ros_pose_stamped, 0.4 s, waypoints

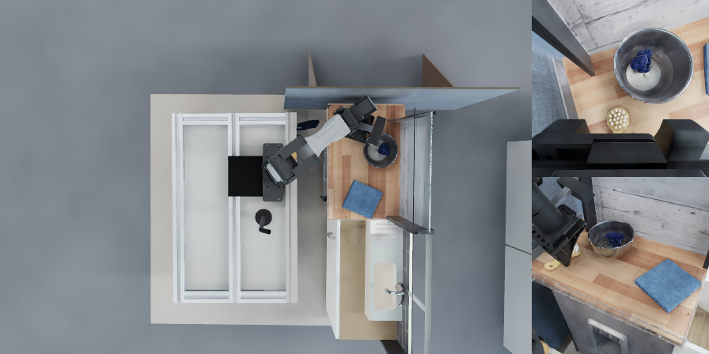R 256 162 15, 38 -12 -92, -33 -95 -1, 42. Camera 14 52 1983, -2 -3 -100, 100 1 -2
pose: {position: {x: 0.2556, y: 0.1617, z: 0.0147}, orientation: {x: 0.966, y: -0.163, z: 0.201, w: 0.028}}
gripper: {position: 0.0415}

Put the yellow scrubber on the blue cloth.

pose: {position: {x: 0.2587, y: 0.1653, z: 0.0166}, orientation: {x: 0.963, y: -0.164, z: 0.211, w: 0.021}}
gripper: {position: 0.0419}
